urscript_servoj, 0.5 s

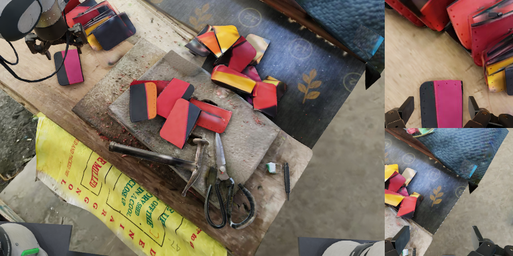R joints 1 -62 -2 -165 -3 127 1, 347 -395 372, 42 -1 -91, -2 -100 1, 89. L joints 15 27 -17 -130 20 155 -36, 533 351 28, 2 1 -100, 30 -96 -1, 81. Camera -1 1 876, 37 -2 -93, 5 -100 4
servoj([0.0089, -1.0847, -0.0383, -2.8755, -0.0508, 2.2215, 0.0163]) # right
rq_move(1) # right
servoj([0.2636, 0.4652, -0.2962, -2.2699, 0.3469, 2.7103, -0.6293]) # left
rq_move(23) # left

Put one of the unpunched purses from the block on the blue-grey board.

servoj([0.0807, -1.0069, 0.1247, -2.9056, 0.0438, 2.2615, 0.2221]) # right
servoj([0.3296, 0.3124, -0.3826, -2.2915, 0.2139, 2.5649, -0.5328]) # left
rq_move(22) # left
